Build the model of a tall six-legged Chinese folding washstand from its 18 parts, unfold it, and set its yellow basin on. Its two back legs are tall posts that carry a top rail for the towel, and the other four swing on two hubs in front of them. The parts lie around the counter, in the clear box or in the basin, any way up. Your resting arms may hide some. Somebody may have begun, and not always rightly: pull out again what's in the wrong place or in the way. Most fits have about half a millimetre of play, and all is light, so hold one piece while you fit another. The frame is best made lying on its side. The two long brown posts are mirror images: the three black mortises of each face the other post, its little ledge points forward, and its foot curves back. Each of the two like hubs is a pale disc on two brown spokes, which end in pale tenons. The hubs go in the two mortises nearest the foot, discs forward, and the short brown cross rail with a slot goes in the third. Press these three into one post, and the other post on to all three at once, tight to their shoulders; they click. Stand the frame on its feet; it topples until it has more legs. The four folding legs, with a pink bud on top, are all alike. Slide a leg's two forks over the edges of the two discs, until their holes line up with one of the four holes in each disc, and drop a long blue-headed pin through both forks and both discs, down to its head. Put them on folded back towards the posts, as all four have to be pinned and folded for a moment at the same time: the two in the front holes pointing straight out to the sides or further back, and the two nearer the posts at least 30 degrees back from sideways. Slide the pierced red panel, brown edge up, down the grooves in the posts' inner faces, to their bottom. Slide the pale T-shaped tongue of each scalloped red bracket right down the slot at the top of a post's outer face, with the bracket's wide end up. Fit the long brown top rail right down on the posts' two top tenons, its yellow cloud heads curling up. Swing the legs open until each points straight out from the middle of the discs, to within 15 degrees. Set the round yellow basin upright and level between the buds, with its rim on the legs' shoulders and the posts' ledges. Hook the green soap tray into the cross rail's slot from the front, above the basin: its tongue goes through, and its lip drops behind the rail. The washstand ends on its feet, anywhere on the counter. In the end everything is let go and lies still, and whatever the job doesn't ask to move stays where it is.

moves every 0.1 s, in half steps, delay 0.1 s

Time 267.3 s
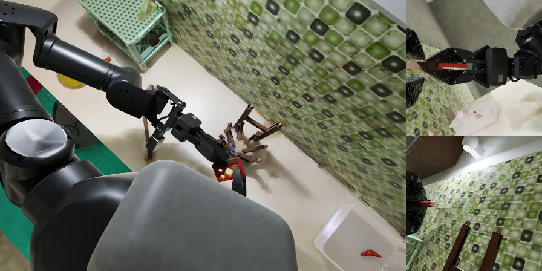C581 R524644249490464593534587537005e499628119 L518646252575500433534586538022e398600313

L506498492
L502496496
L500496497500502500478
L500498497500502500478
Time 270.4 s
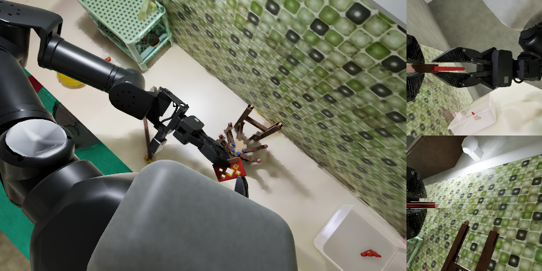C581 R525646243491464593535586537014e500624116 L519646251574501433533586538010e399600314

R525510452485510476514 L520422520526500499491
R533502458478514466514 L524404524534502502491
R544488481474514454526 L532394531543504500491
R551482498470514447519 L536400535550506499491
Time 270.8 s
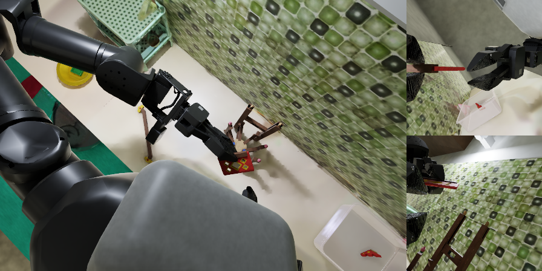C581 R531648235492478597554581523026e501616110 L523632255573516434530579553010e397592314

R556470525473506441527 L538426541555510500491
R556468544474500443519 L542448543559512502491
R558460558476494442526 L547470549559514504491
R558458564476492442518 L549482548558518506491
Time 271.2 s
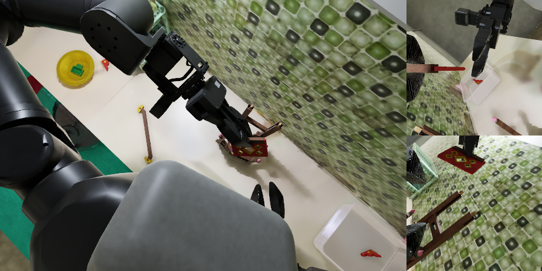C581 R543645241492502600582556505055e507612107 L529621263568544441532554578010e406586320

R559454565477486440526 L550490546556520507491
R560454567479482439518 L550492546556522507491
R556456565480480438521 L549492545554526511491
R548458562480478438513 L548494543551526514491e622422500
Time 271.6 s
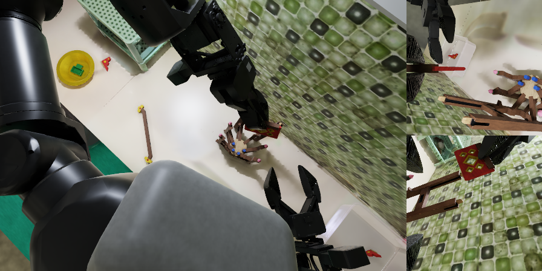C581 R555639253488525596598520507081e534617110 L538621274555570455543523588010e428579326

R530470550482476436509 L542500533540522513491e596430491
R515480542485476434500 L529510528533518511491
R489500528482476433500 L517518517521512509491
R473510518482474433500 L511516506511508506491
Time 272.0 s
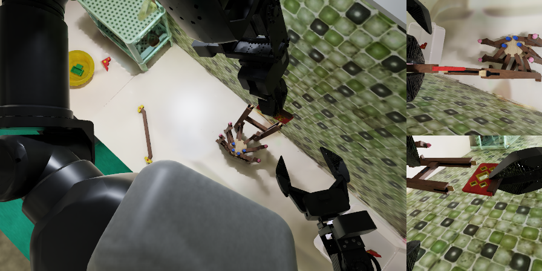C581 R561636262490543590595477522092e566607120 L545621280544584469554503584010e446567325

R466512513484474442500 L504512505505502503491
R471516506485478449500 L501506502e496482495
R487520498486484462500e548306593 L499504498e492482497
R479520500488486476500 L497506503
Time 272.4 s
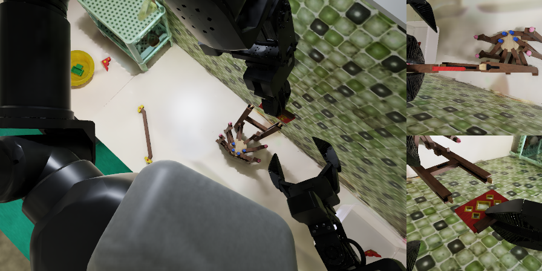C581 R556637265496554584575446538092e585574134 L546622281542586471556501583010e449565324

R493512498495494488500 L497504500
R494504500
R496504498
R496502498
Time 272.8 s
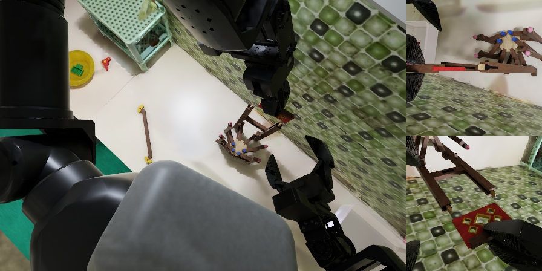C581 R555638266497557582569442543092e588563142 L546623281542586471556501583010e448564324

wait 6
L498502501
L496504501
L491508502500502497491
L491510502
L490508501
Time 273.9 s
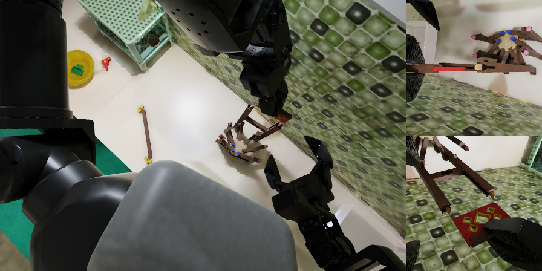C581 R554639265497557582569442543092e588563142 L545624282543586471556500583010e447565325

L493506501
L496504501
Le494492500
Le496492498
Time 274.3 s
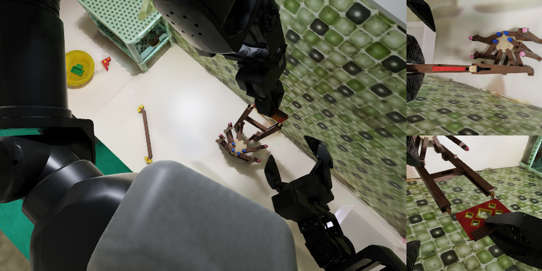C581 R554639265497557582569442543092e588563142 L544625282543586471556500583010e445565325

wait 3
L500502500
L500504500
L500506500
L500508500
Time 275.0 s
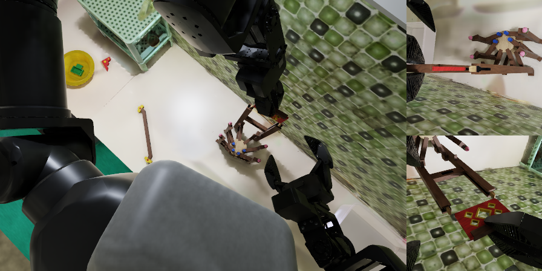C581 R554639265497557582569442543092e588563142 L543625282543586471556500583010e445565325

L500510500
L501512502
L501512502
L500512500
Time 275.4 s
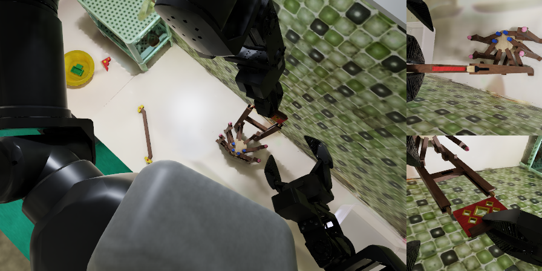C581 R554639265497557582569442543092e588563142 L544626282543586471557500582010e445565325

L500510500
L500510500
L501510502
L500512503
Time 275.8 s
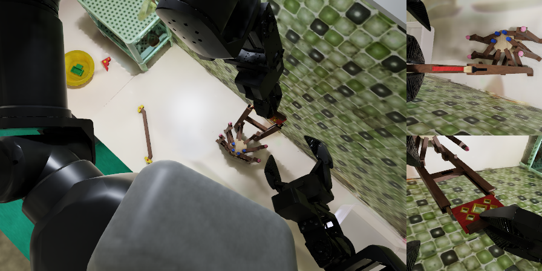C581 R554639265497557582569442543092e588563142 L544628281543586471557500582010e445566325

L498512501
L500512500
L500510500
L500510500
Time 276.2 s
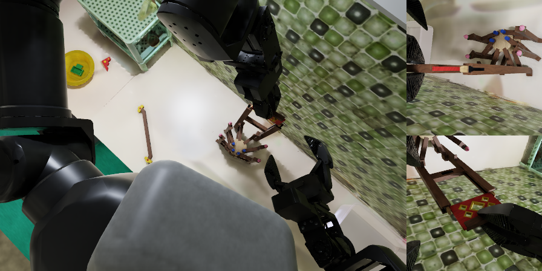C581 R554639265497557582569442543092e588563142 L543630282543586471557500582010e445567325

L500508500
L501508502
L501506502
hold
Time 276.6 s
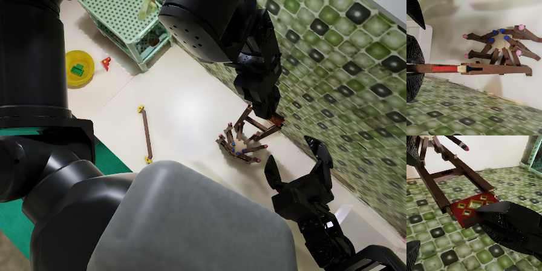C581 R554639265497557582569442543092e588563142 L544631282543586471557500583010e445568326

hold
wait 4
L500506500
L500512500
L500522500
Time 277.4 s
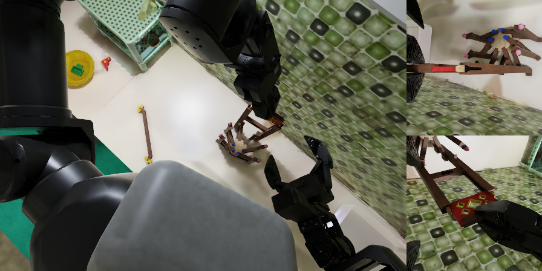C581 R554639265497557582569442543092e588563142 L544632282543586471557500583010e445568326

L500530500
L497534500
L497534500
L499534498
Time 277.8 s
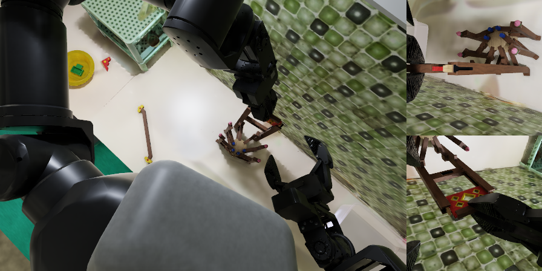C581 R554639265497557582569442543092e588563142 L544638282543586471557499583010e445571326

L499536498
L499536498
L498536501
L498534501
